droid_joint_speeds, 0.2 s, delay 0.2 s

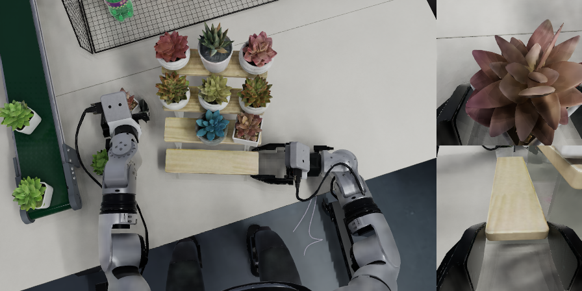R joints -28 -35 21 28 32 -15 71, 279 -71 39, 19 96 -19, 98 -19 -1, 51. L joints -49 28 -12 37 -38 33 13, 457 196 15, 83 7 -56, 8 -100 0, 68. Camera 144 29 825, 23 -3 -97, -14 -99 0

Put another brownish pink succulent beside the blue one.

[0.00, 0.00, 0.00, 0.00, 0.00, 0.00, 0.00, 0.89, 0.01, 0.05, 0.02, -0.10, -0.04, 0.08, -0.01, 0.67]
